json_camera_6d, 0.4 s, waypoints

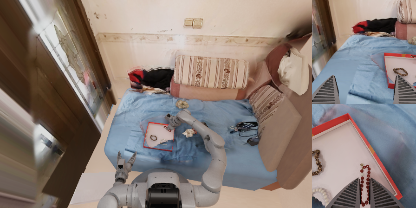R 111 234 1402, -26 42 87, 65 -60 48, 18. L -220 377 1130, 2 -45 89, 100 1 -2, 119. Camera 1273, -2 -66 -75
{"right": {"position": [0.111, 0.234, 1.402], "rotation": [-0.717, -0.688, 0.113, 0.646, -0.595, 0.478], "gripper": 0.018}, "left": {"position": [-0.220, 0.377, 1.130], "rotation": [-0.001, -0.893, -0.450, 1.000, 0.008, -0.018], "gripper": 0.119}}

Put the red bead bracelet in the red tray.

{"right": {"position": [0.103, 0.254, 1.414], "rotation": [-0.706, -0.697, 0.126, 0.660, -0.583, 0.473], "gripper": 0.006}, "left": {"position": [-0.220, 0.377, 1.130], "rotation": [-0.001, -0.893, -0.450, 1.000, 0.008, -0.018], "gripper": 0.119}}
